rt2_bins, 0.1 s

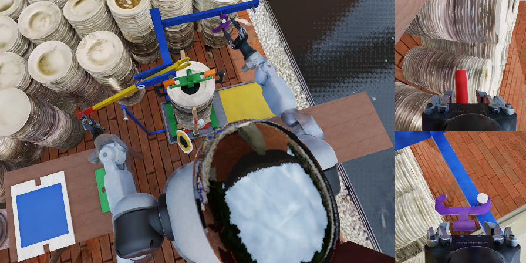R 709 -282 594, 92 35 18, -1 -44 90, 65. L 482 468 502, 81 42 -41, 27 36 90, 43. Camera 50 58 1474, 22 -6 -97, -28 -96 0

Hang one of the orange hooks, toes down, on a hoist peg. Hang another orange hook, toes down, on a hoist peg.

0 120 128 125 129 129 129 93 126 124 130 132 129 124 148
